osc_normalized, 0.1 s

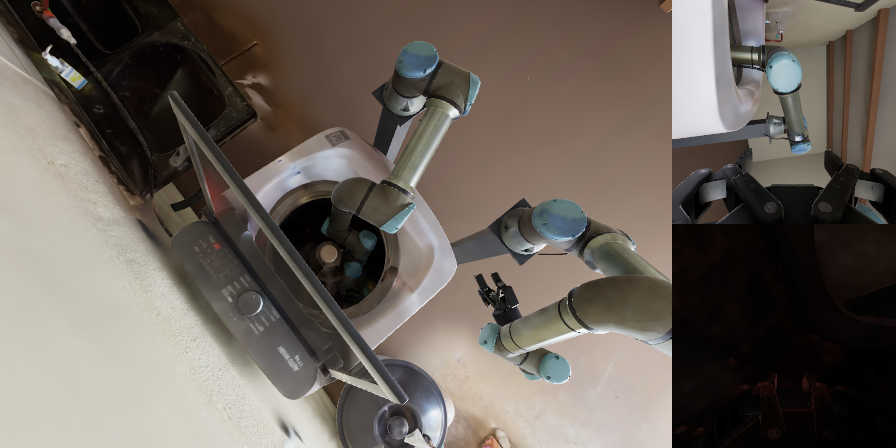R 353 -90 46, -45 -48 -76, 73 -68 0, 35. L 213 319 666, -21 -98 5, -11 7 99, 88. Camera 607 87 1806, -11 -14 -98, -79 61 0

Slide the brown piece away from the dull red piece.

[0.000, -0.003, 0.015, 0.000, 0.000, 0.000, 1.00, 0.000, 0.000, 0.000, 0.000, 0.000, 0.000, -1.00]
